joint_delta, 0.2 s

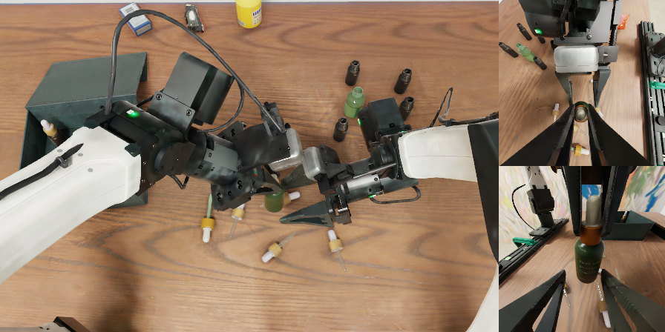R joints 15 111 49 -21 -75 -82, 248 -14 94, -22 94 -25, 98 22 -2, 50. L joints -29 84 56 -34 32 40, 251 4 159, 9 -66 -74, -98 -18 5, 18. Camera 6 -4 711, 44 7 -90, 5 -100 -5

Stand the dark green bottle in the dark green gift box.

R490501504481495478501 L537394436505419370486
